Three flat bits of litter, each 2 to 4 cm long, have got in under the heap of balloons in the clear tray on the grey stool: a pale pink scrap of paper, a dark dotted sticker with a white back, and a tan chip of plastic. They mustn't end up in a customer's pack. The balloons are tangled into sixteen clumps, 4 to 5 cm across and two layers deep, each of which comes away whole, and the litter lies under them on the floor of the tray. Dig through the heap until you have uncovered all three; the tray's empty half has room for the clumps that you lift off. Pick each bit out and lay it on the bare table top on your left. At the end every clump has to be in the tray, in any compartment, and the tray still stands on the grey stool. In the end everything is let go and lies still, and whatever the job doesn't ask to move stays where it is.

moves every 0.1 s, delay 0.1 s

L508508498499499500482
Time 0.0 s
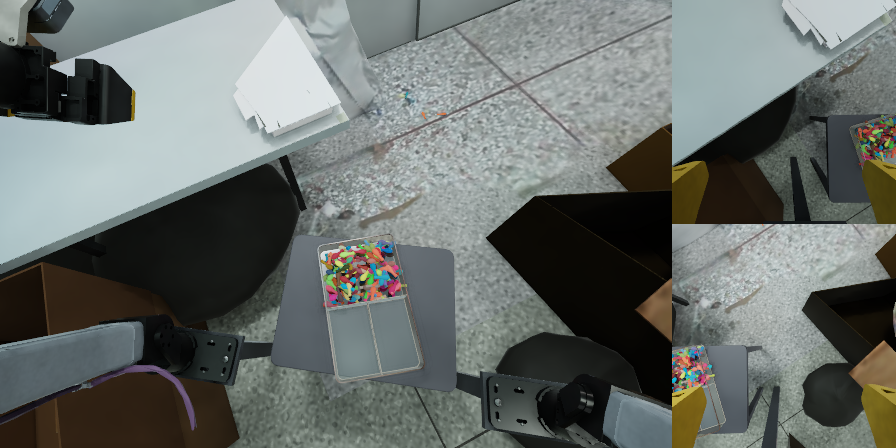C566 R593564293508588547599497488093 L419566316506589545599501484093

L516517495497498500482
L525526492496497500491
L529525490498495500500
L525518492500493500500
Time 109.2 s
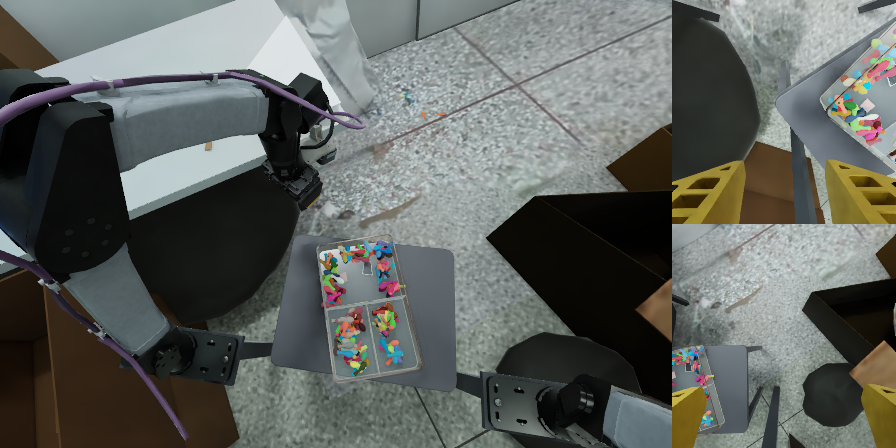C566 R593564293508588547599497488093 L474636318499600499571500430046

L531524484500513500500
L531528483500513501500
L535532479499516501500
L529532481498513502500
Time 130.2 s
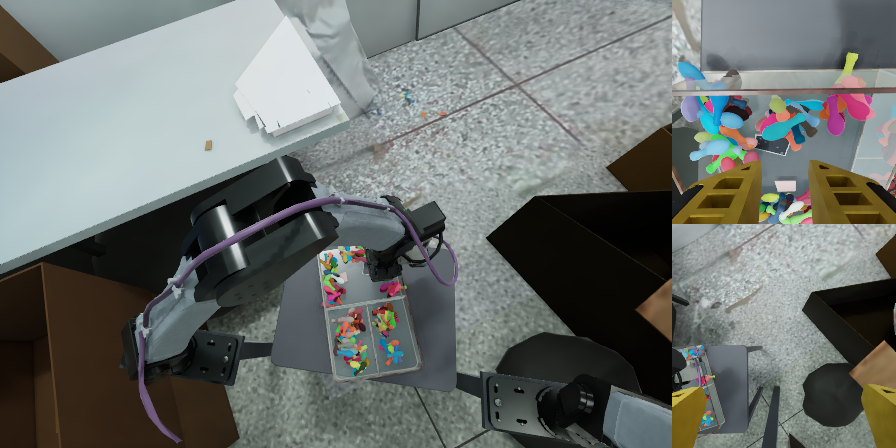C566 R593564293508588547599497488093 L515665286499600499513500401023

L510469449500497500504
L505488452500494501504
L502491466500493501504
L508487468501492499504
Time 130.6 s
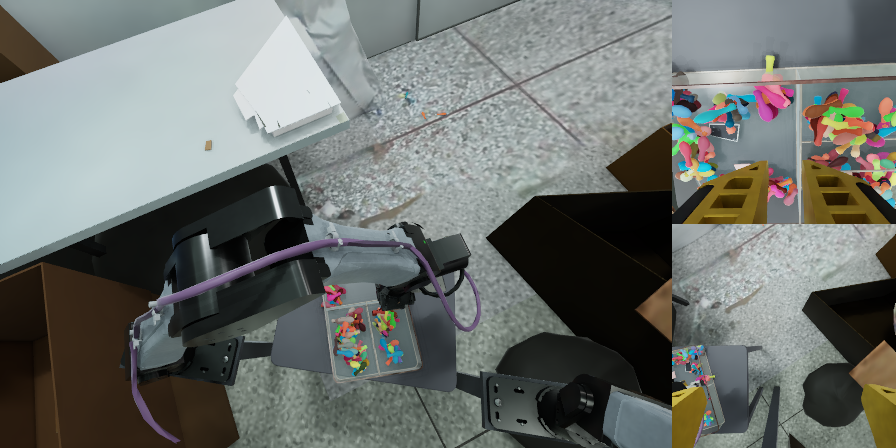C566 R593564293508588547599497488093 L516663270496600499511499401014

L512486466501491497504
L511486468501492497504
L512486463501492497504
L515485462501491496504
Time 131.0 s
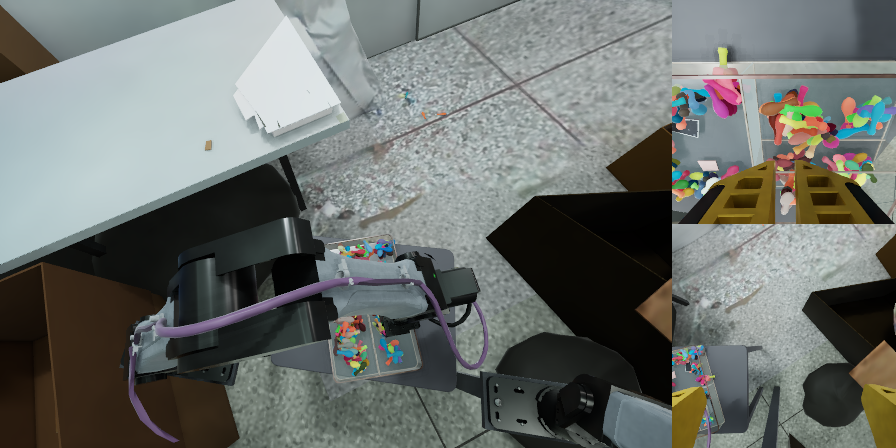C566 R593564293508588547599497488093 L517663260495600499515500401005

L514485471501492496504
L513495478501493496504
L512504486501494496504
L511511489501494496500
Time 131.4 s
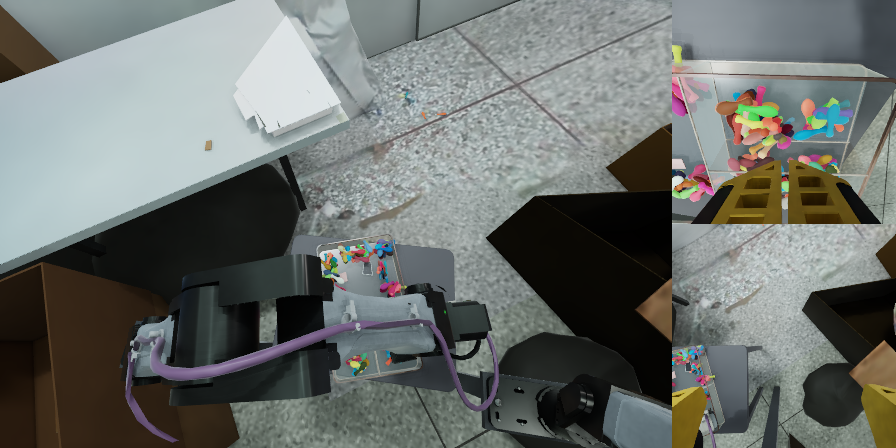C566 R593564293508588547599497488093 L520664252497600500518500402000

L508515490500495498500
L505510490500497498500
L506507492500497498500
L507504495500497497500
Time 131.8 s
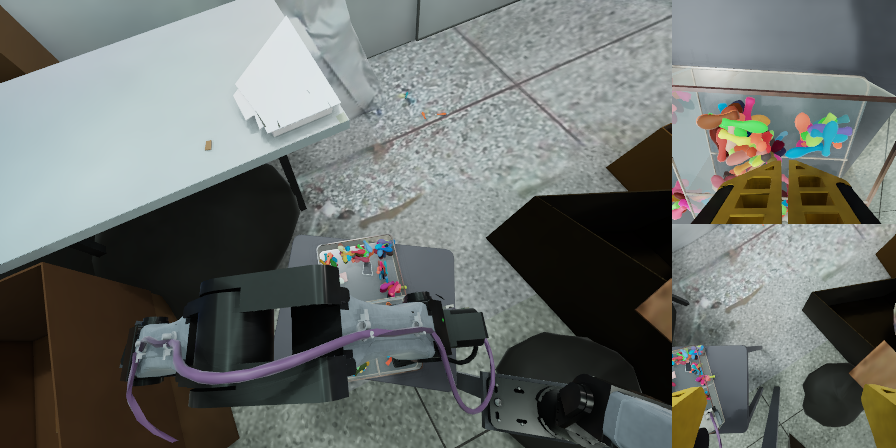C566 R593564293508588547599497488093 L520669250497600500520500402000

L507505496500498498500
L505506496
L505505496
L505504496
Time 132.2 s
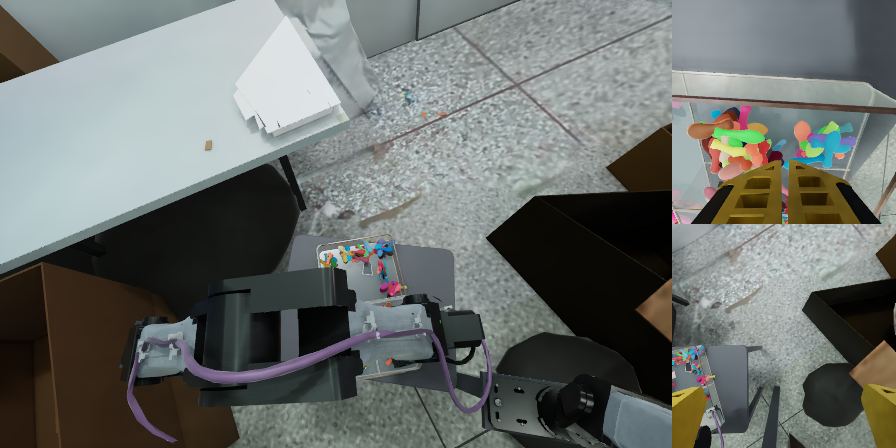C566 R593564293508588547599497488093 L520673250498600500520500402000

L506504496
L506501496
L506499496
L506496496
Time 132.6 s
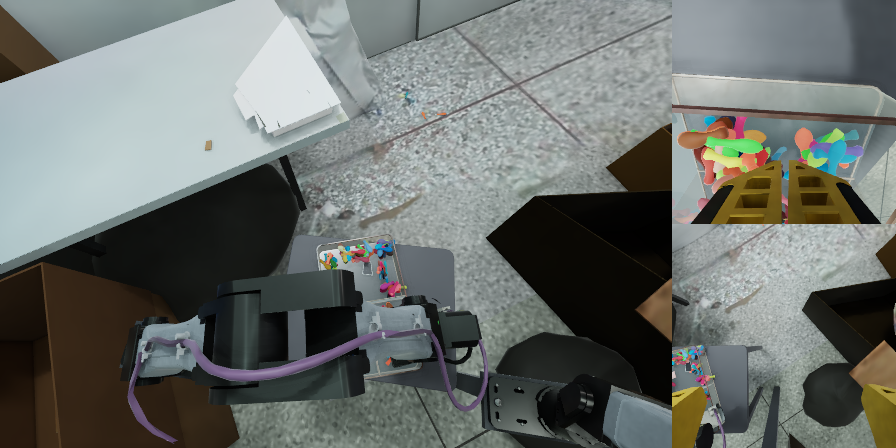C566 R593564293508588547599497488093 L520675250498600500520500402000

L506495496
L505495496
L505495496
L505495496
L505495497
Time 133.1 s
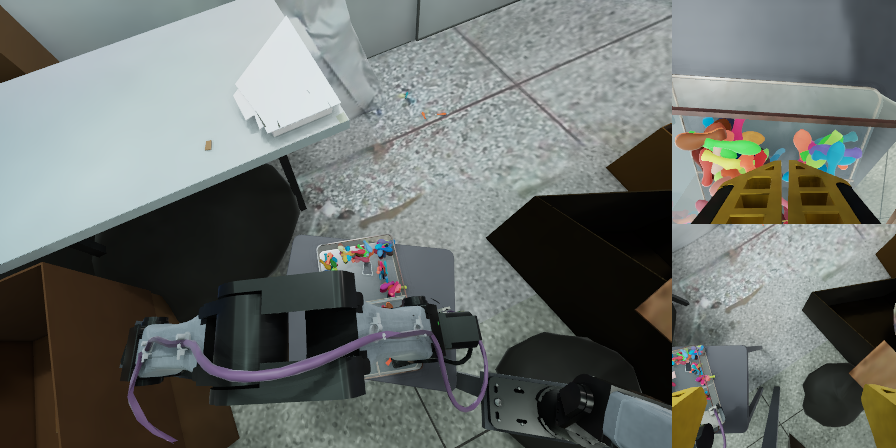C566 R593564293508588547599497488093 L520675250498600500521500402000

L505495498
L505495500
L504496500
L503496500
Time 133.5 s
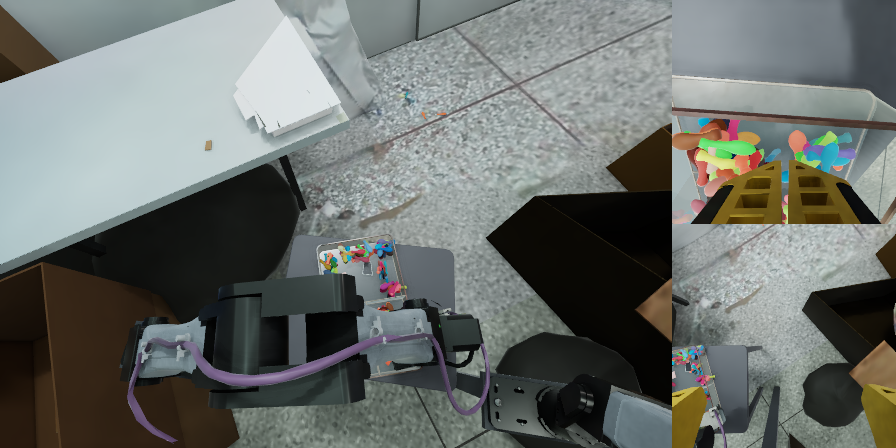C566 R593564293508588547599497488093 L521674249499600500522500402000

L501497500
L500497500
L500498500
L499498500
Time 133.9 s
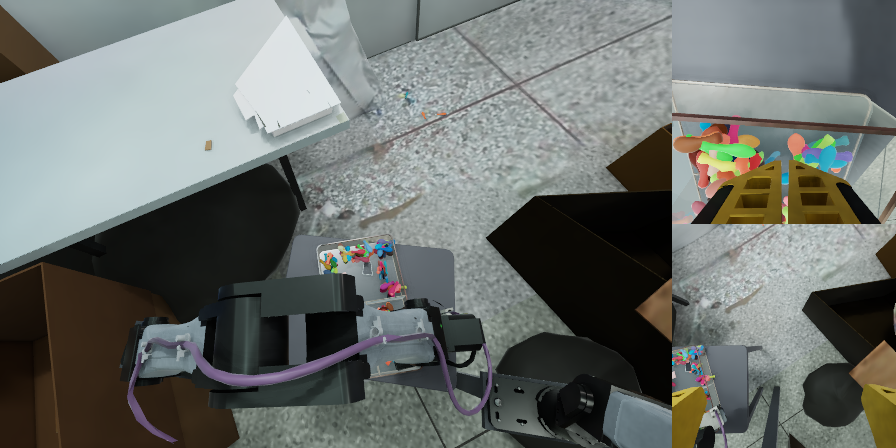C566 R593564293508588547599497488093 L522674249499600500522500402000

L499498500
hold
hold
hold
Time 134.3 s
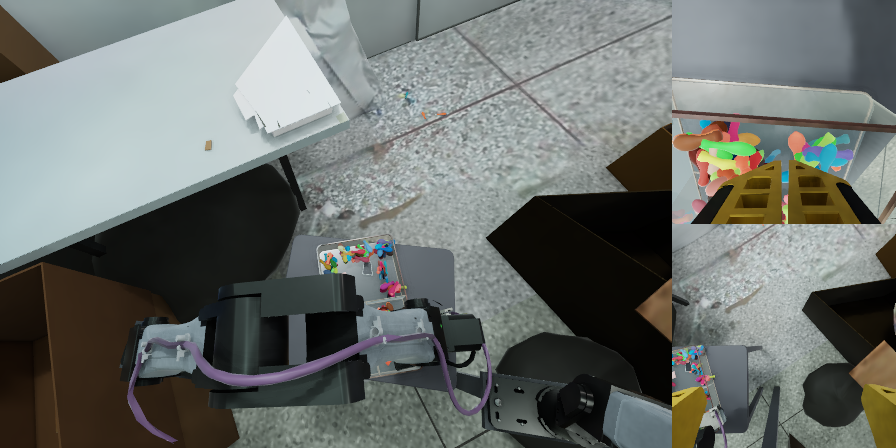C566 R593564293508588547599497488093 L521674249499600500522500402000

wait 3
L501486500
L501474500
L492470511500499499500
L486469522
L481478525500498499500
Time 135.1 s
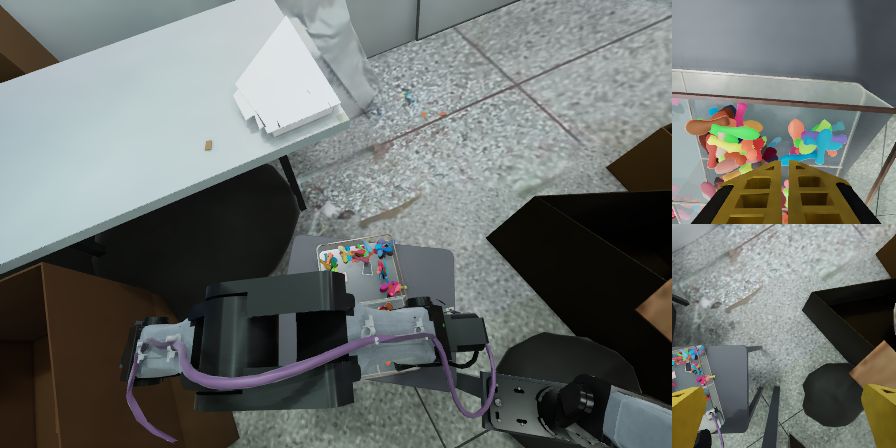C566 R593564293508588547599497488093 L521667250500600500522500403000

L472491533
L468499535500499502500
L466502536500500501500
L480499528
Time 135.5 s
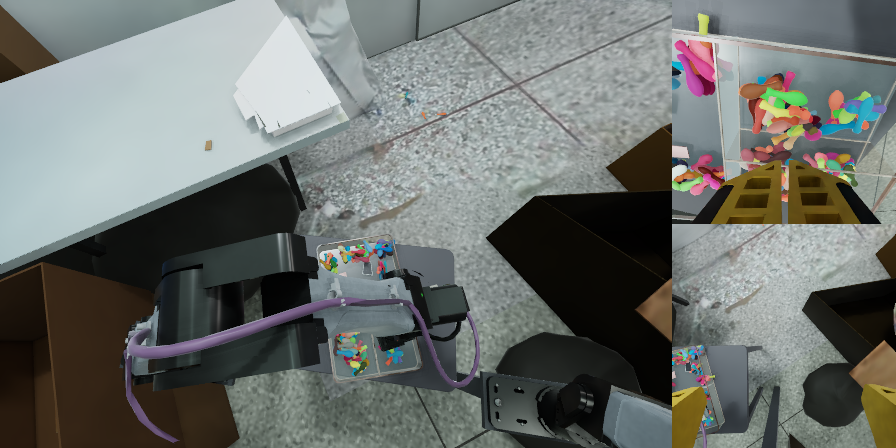C566 R593564293508588547599497488093 L510665260495600499527500404000

L486497529501501496535
L486497531501502495535
L478498537501501495520
L483499531501501496500
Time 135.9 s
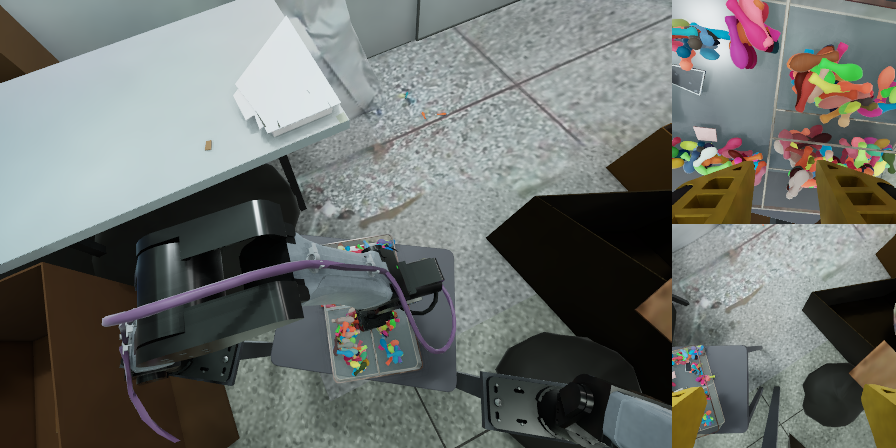C566 R593564293508588547599497488093 L503665269495600498529500404034

L484501530502501496500
L484502530502502496500
L478503535502502496500
L483502530502501496500
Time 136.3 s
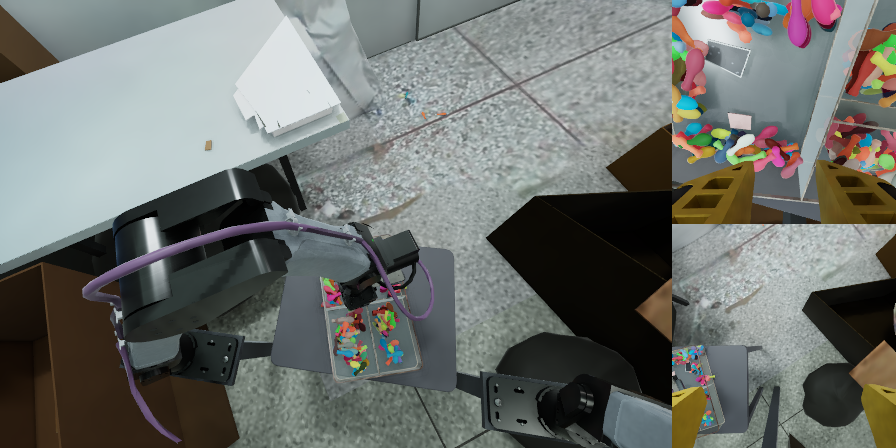C566 R593564293508588547599497488093 L496666277496600498532499405034

L490513523502502496500
L498521514502504496500
L499528510502504497500
L494533508501503499500
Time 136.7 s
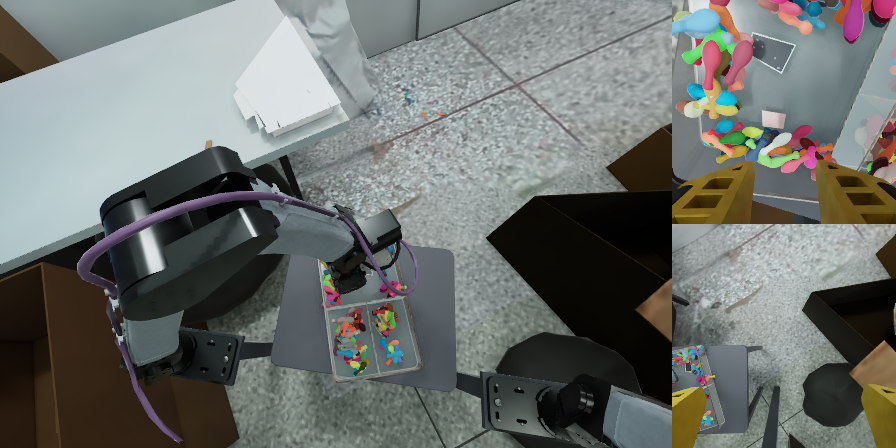C566 R593564293508588547599497488093 L495667283500600500532500405034

L490531505
L490528504
L493525503
L493525503
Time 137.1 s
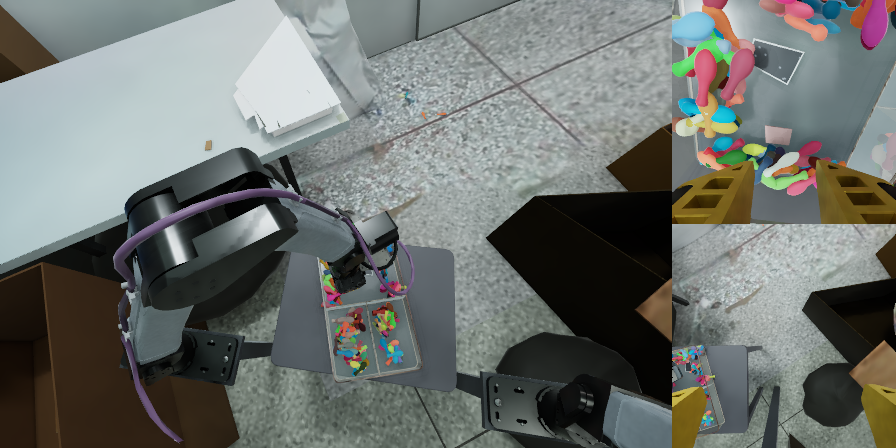C566 R593564293508588547599497488093 L494673284500600500531500405034

L491525502
L492523503
L493522503
L493522503
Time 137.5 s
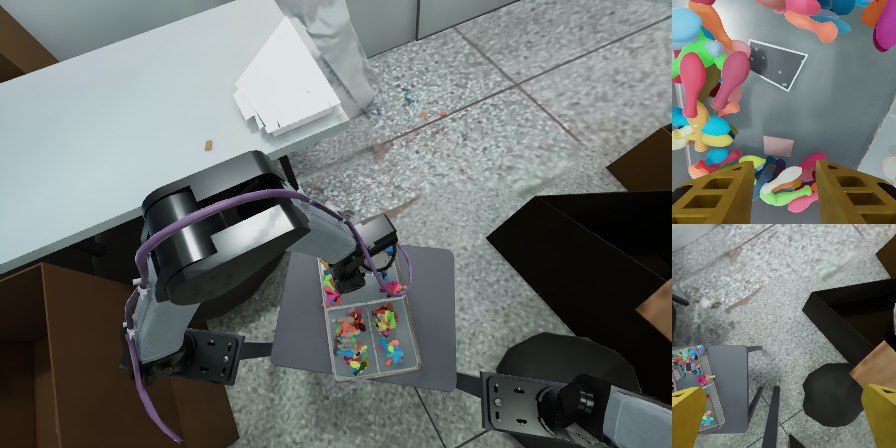C566 R593564293508588547599497488093 L494676284500600500531500405034

L493519502
L493516503
L494513503
L493513503
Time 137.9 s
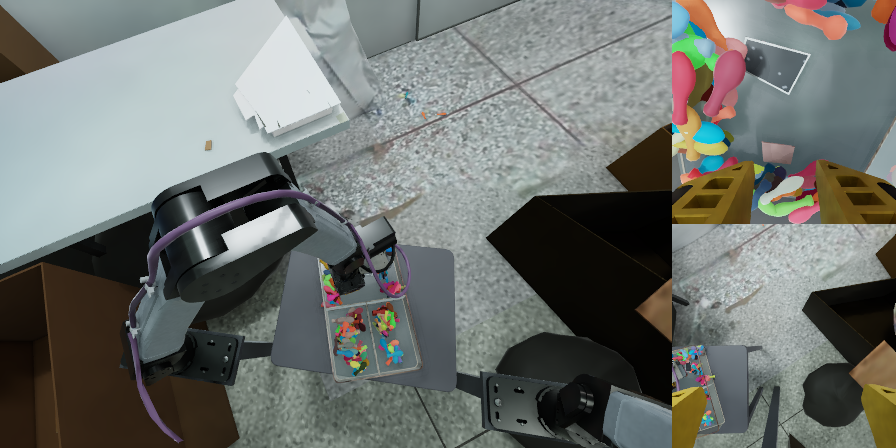C566 R593564293508588547599497488093 L494678284500600500531500405034

L493513502
L493513502
L493511501
L495507500
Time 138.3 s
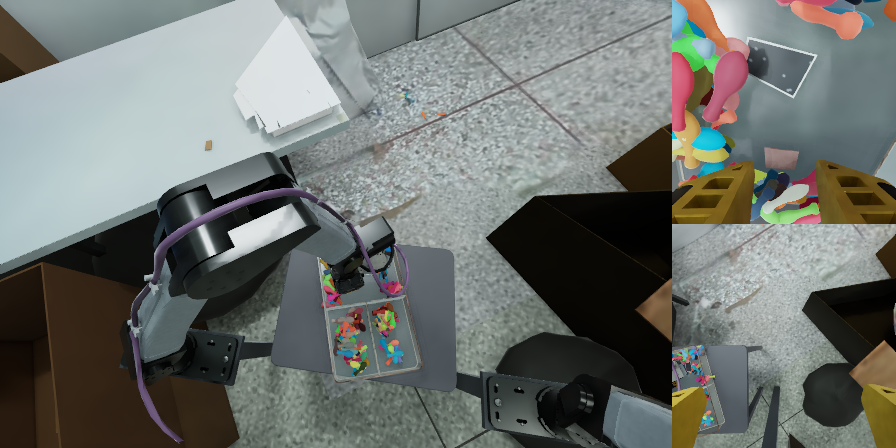C566 R593564293508588547599497488093 L493680285500600500531500405034

L496503500
L497502500
L497501499
L498501499
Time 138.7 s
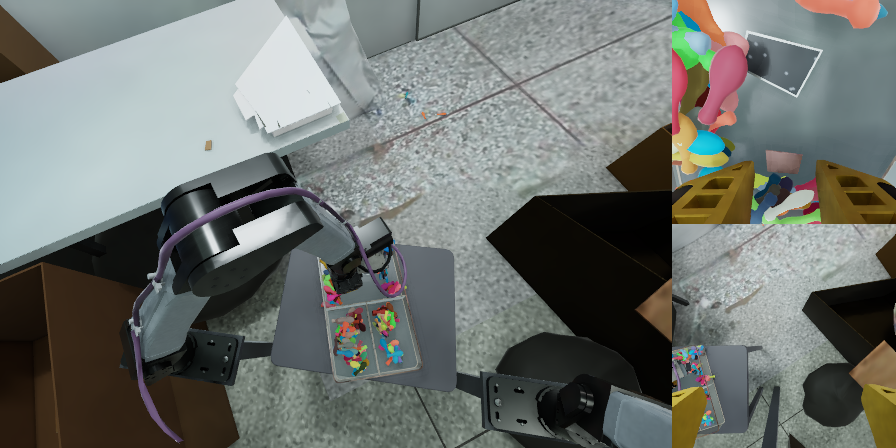C566 R593564293508588547599497488093 L493681285500600500530500405034

L498501499
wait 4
L499503500
L499506500
L499508500
L500509500
L501508500
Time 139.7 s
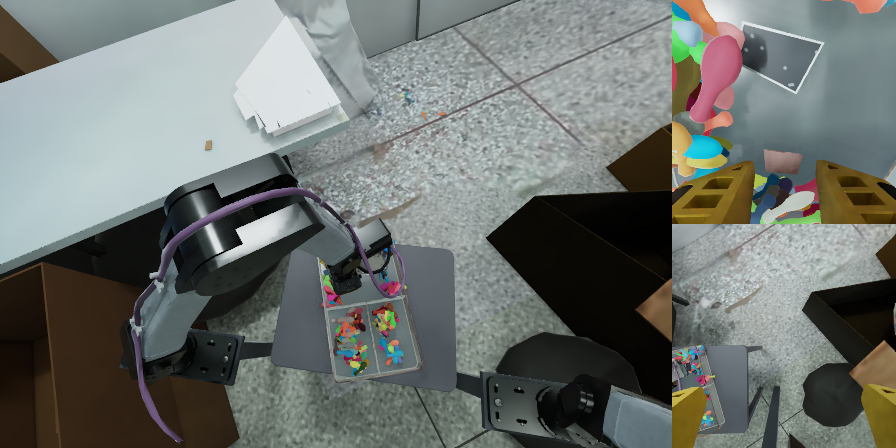C566 R593564293508588547599497488093 L492682284499600499530499405034

L502506501
L504503502
L504503503
L504503502
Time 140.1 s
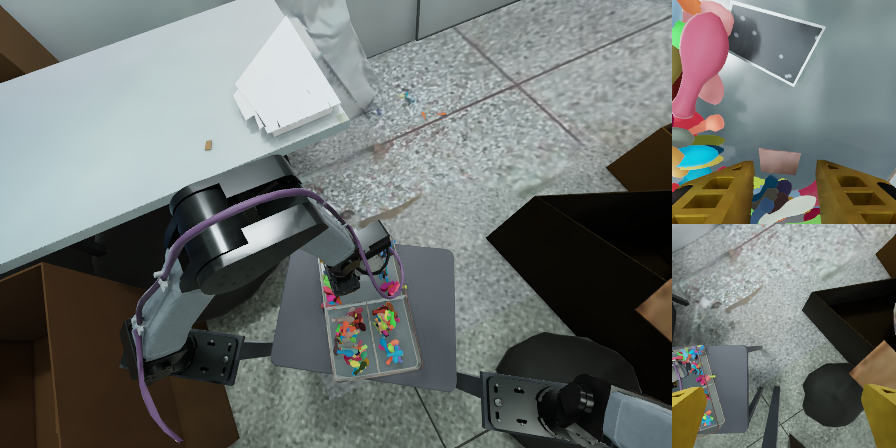C566 R593564293508588547599497488093 L491683284498600498530499405034

L503503502
L503502502
L503502502
L503502502
L503502502
L503502502
L503502502
L503502502
L503503502501500499494
L503503502501500499494
L503503502501500499488
L503503502500500499488
L502503501500500499488
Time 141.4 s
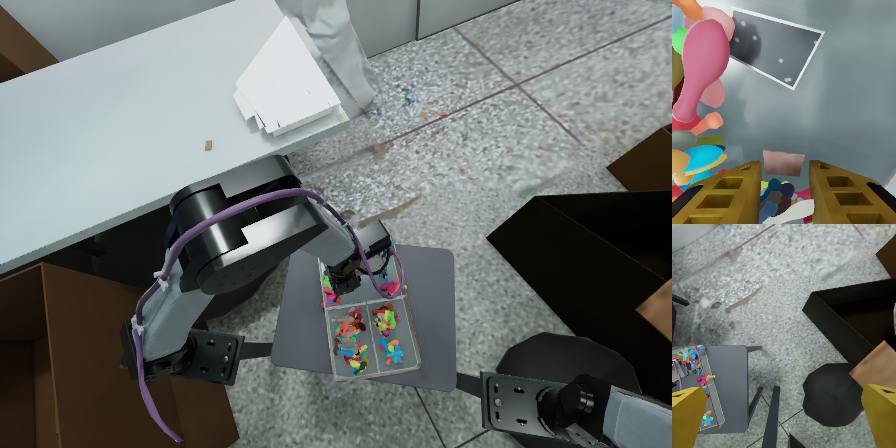C566 R593564293508588547599497488093 L492683284498600498530499405022

L501502501500500499488
L501502501500500499494
L501502501500500500494
L501502501500500500494
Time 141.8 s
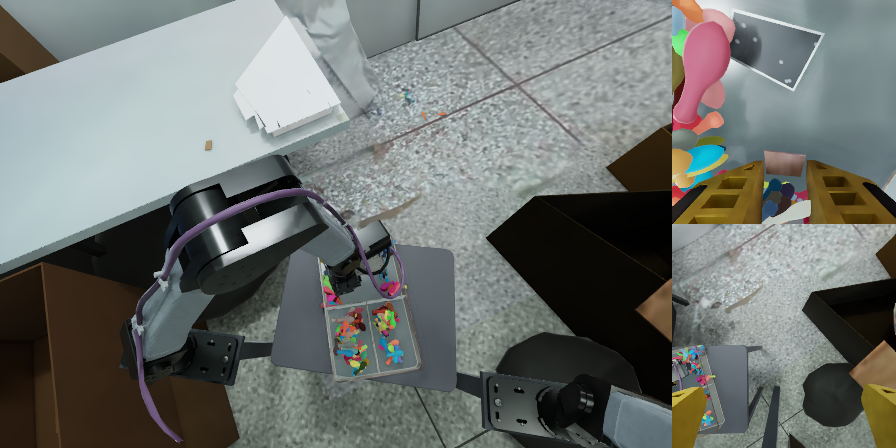C566 R593564293508588547599497488093 L492683284498600498530499405022

L501502501501500500504
L501502501
L501502501
L501502501
L501502501
L501502501
L500498500
L499494500
L500493500
L501492500
L502487500
L503483501
L504471501
L504460501
L500442504
L496428506
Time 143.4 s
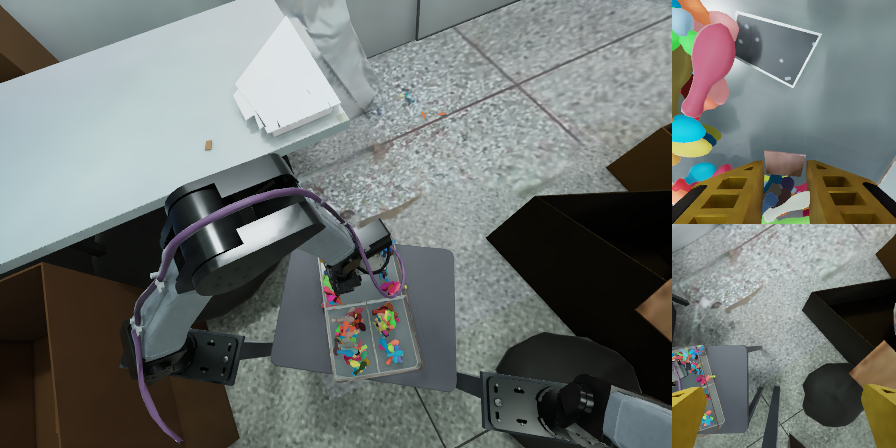C566 R593564293508588547599497488093 L492679285499600499530499405022

L480427515500498500500
L463433522499497501500
L453448522498497503500
L452458518497499504500
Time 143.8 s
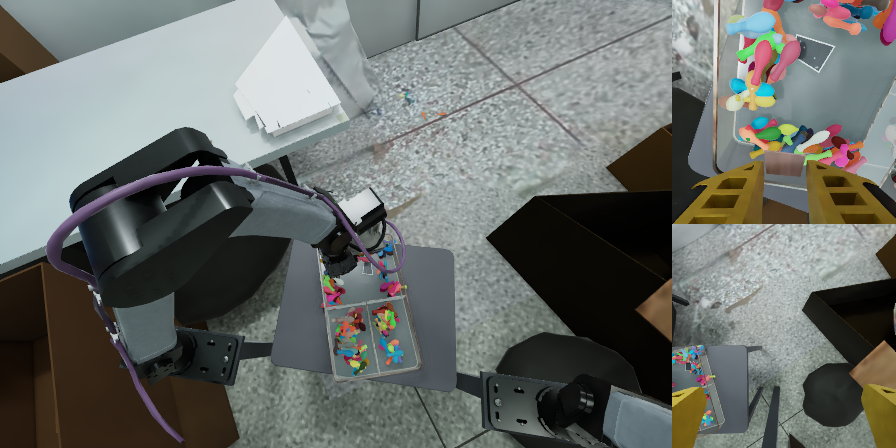C566 R593564293508588547599497488093 L486661294503600501536500407022

L458464515497501504500
L472471506498503503500
L473469508499503502500
L472466510499503501500
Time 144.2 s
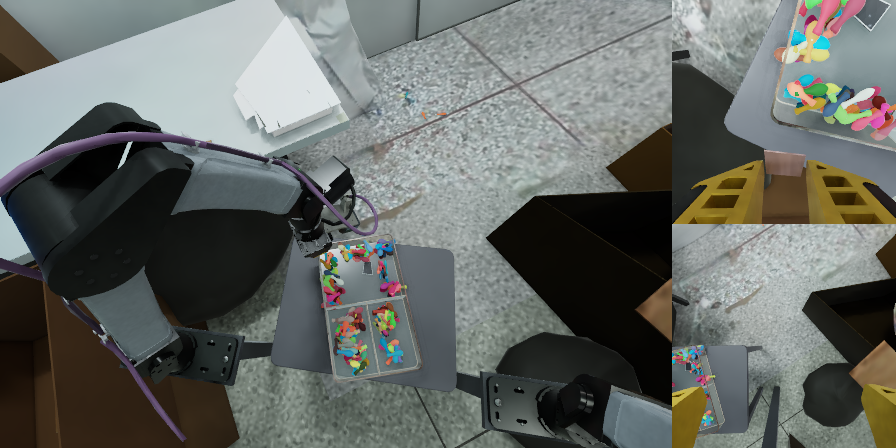C566 R593564293508588547599497488093 L476656300500600499539499408022

L466462515500501500500
L473467511
L474467511
L473467511499503501500
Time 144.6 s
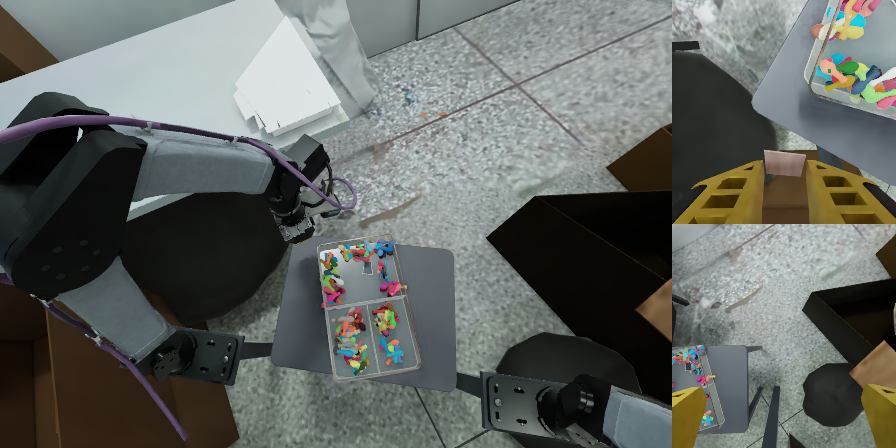C566 R593564293508588547599497488093 L468651306500600500541500409022

L469463515499502501500
L477464514
L479461516502502499500
L477460516502502499500
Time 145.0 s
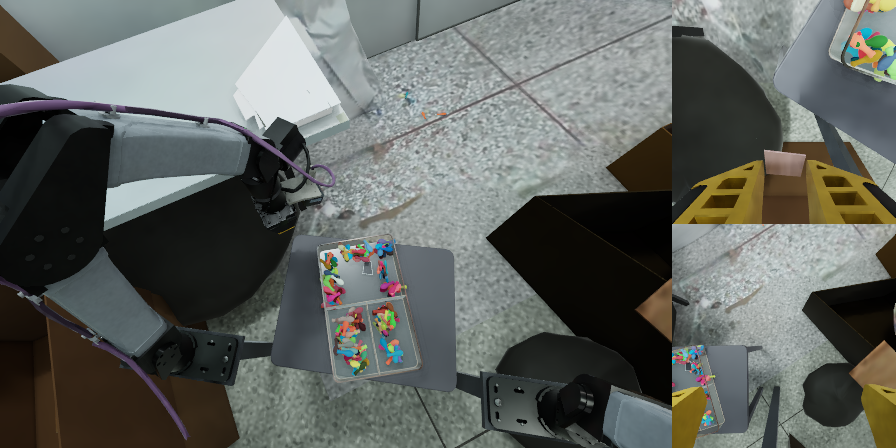C566 R593564293508588547599497488093 L459648311499600498543498410022

L472458520
L478462516
L478462515502502499500
L476462514501502500500
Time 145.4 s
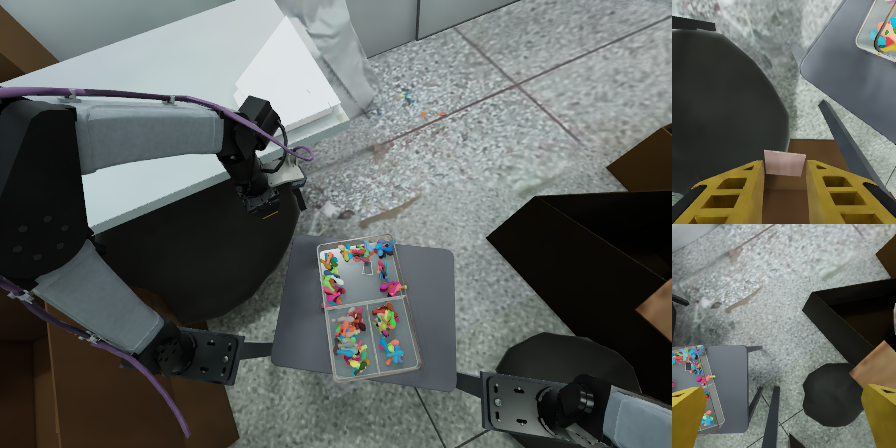C566 R593564293508588547599497488093 L451643317499600498545499411022

L471459519501501500500
L477464514
L476469511
L473472510499502500500
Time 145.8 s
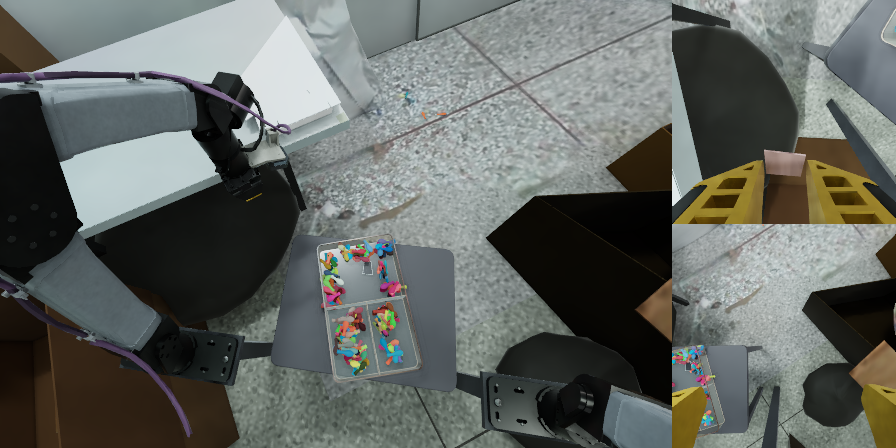C566 R593564293508588547599497488093 L443637325500600500548500412022

L468471516
L475476512
L476482509497503501500
L475485508495504501500
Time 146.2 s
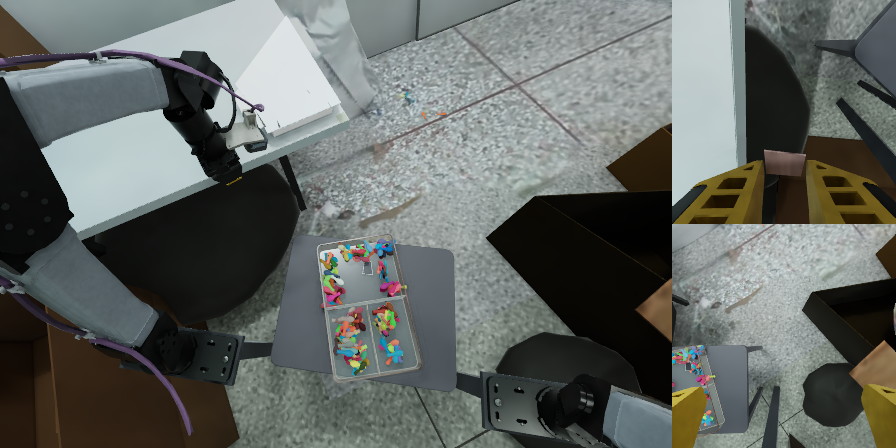C566 R593564293508588547599497488093 L433633332500600502550502413022

L469484514496504501500
L475484509497503500500
L475484508497503500500
L475485510497504500500
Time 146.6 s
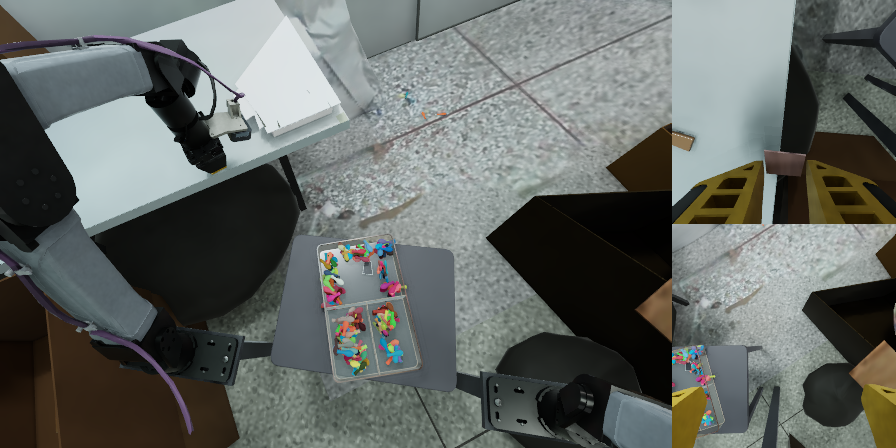C566 R593564293508588547599497488093 L424632338500600501550501413022

L470486516497504500500
L476487509497503500500
L476487507497503500500
L477487508496504500500
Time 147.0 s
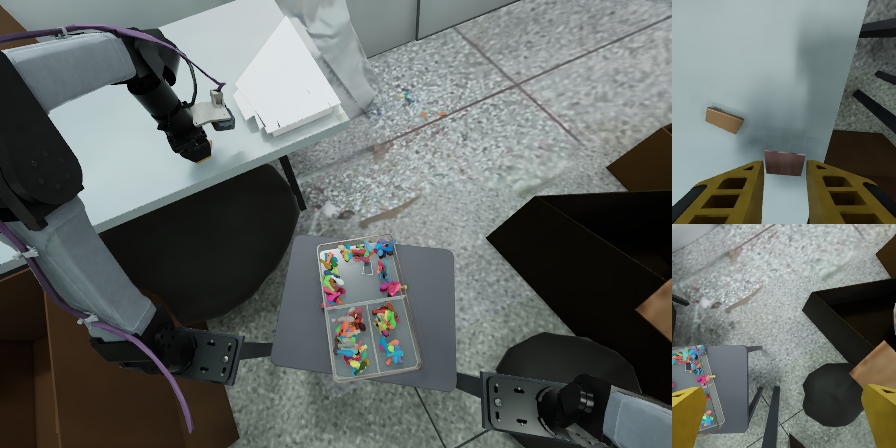C566 R593564293508588547599497488093 L415632345499600501550502413022

L473487515497504500500
L478487509497503500500
L481494502496503500500
L488498498495504499500
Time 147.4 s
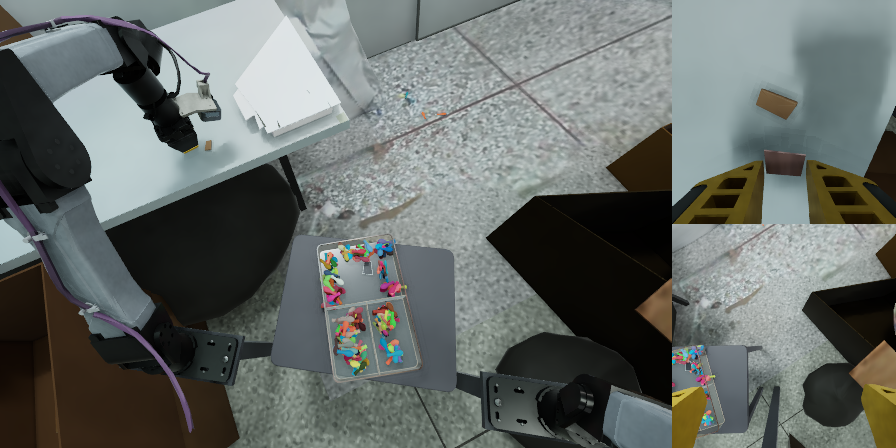C566 R593564293508588547599497488093 L406633352499600502549502413022

L490501500496504499500
L490501500497503499500
L492496498497502500500
L497494499
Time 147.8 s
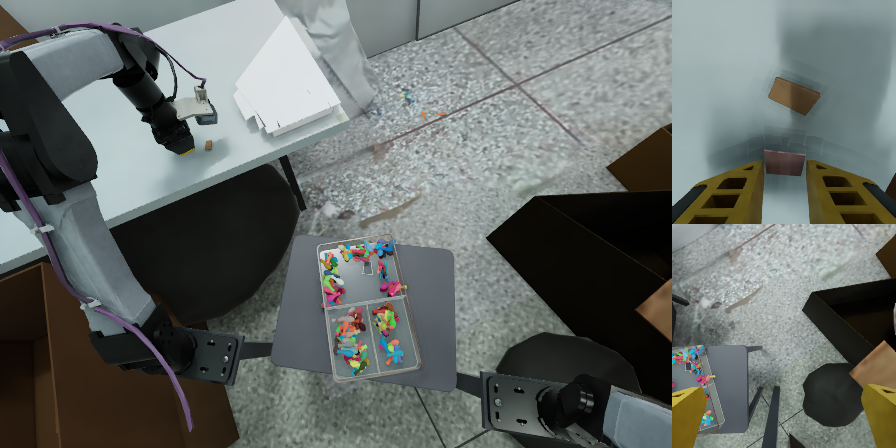C566 R593564293508588547599497488093 L403637353500600499548499412022

L500493498
L501495496
L501497497
L501499497
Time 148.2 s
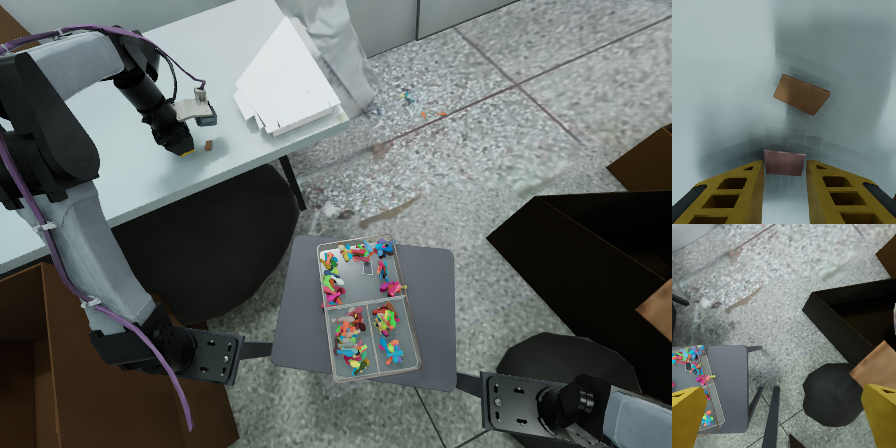C566 R593564293508588547599497488093 L402638354500600499548499412022

L501502496
L501500496
L501498494
L501496494
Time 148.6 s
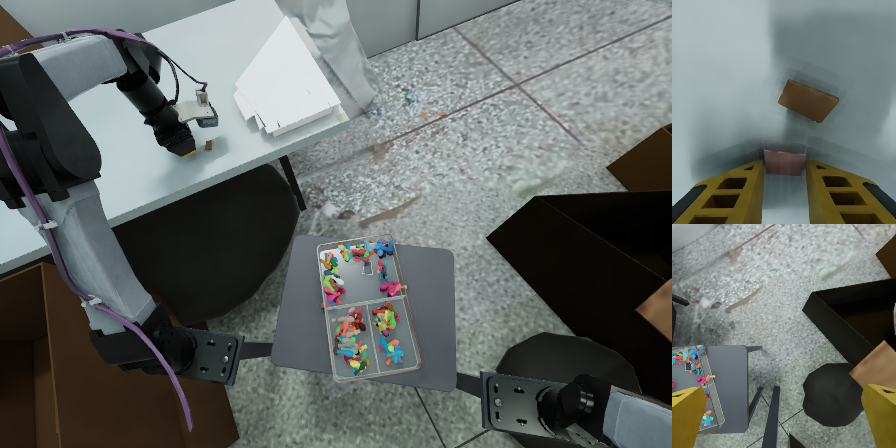C566 R593564293508588547599497488093 L402640354499600500548500412022

L501495494
L501495494
L501495493
L501495493
